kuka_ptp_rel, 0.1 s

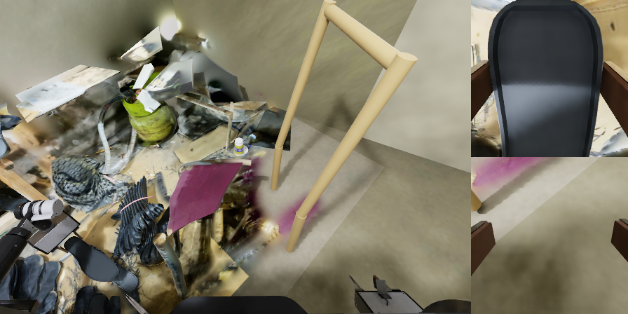R joints 53 -81 -86 -112 10 28 1, 319 -411 226, 73 -1 -68, -1 -100 0, 74. L joints -97 -71 89 -72 -18 79 -53, 496 700 90, 0 1 -100, 87 -50 0, 59. Torso joints 188. Base. Camera 137 -1 1043, 66 0 -75, -1 -100 -1

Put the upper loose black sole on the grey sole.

L: PTP_REL {A1 -0.30, A2 -0.19, A3 0.26, A4 1.45, A5 0.05, A6 -1.16, A7 0.17}
L: GRIP(18.2)
